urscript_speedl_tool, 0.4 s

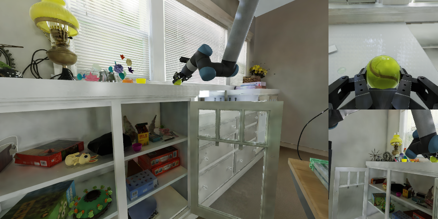R 98 -97 909, -47 50 73, 84 0 54, 51. Camera -64, 0 11 99, 100 2 0

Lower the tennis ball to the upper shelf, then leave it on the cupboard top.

speedl(in_tool([0.000, 0.001, 0.001, 0.00, 0.00, 0.00]), a=5)
rq_move(221)
